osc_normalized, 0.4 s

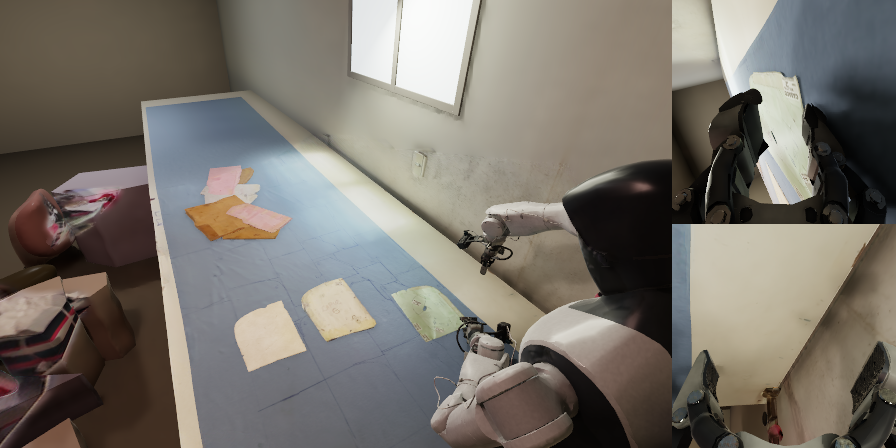R 557 -334 169, 11 -24 -96, 41 -88 26, 119. L 442 -152 22, 78 -45 -45, -39 22 -89, 32. Camera -166 680 1077, 76 -35 -55, -42 -91 0

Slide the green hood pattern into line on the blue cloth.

[0.000, 0.000, 0.000, 0.000, 0.000, 0.000, -1.00, 0.095, -0.020, 0.000, 0.009, 0.004, 0.013, 0.44]
